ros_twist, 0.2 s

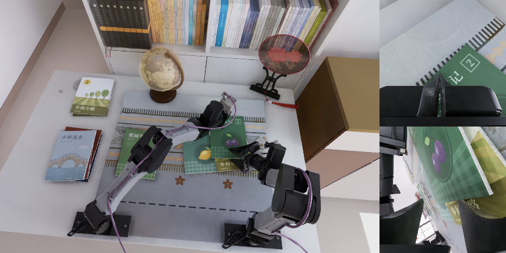R 312 -214 40, 67 52 -52, -41 -32 -85, 59. L 515 -183 24, 69 -59 -42, -65 -76 0, 0. Camera -100 -35 966, 50 2 -87, 7 -100 2

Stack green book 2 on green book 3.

right_twist: {linear: {x: 0.008, y: 0.001, z: 0.038}, angular: {x: 0.30, y: -0.25, z: -0.05}}
right_gripper: {position: 0.049}
left_twist: {linear: {x: 0.002, y: 0.003, z: 0.004}, angular: {x: 0.00, y: -0.01, z: 0.02}}
left_gripper: {position: 0.000}
